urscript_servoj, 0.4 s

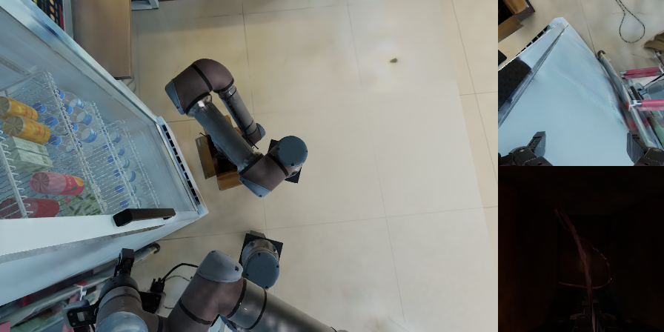R joints 57 -9 134 -207 -87 205, 291 -225 283, -10 13 -99, -85 -53 1, 5. L joints 73 -126 111 -103 -82 -16, 377 272 1076, 49 -1 -87, -2 100 -2, 88. Camera 97 23 1778, 4 -15 -99, -97 -26 0
servoj([0.9928, -0.1508, 2.3355, -3.6042, -1.5166, 3.5797]) # right
rq_move(242) # right
servoj([1.2750, -2.1944, 1.9398, -1.7999, -1.4366, -0.2734]) # left
rq_move(0) # left

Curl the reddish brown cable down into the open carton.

servoj([0.9893, -0.1231, 2.3190, -3.6214, -1.5090, 3.5842]) # right
rq_move(255) # right
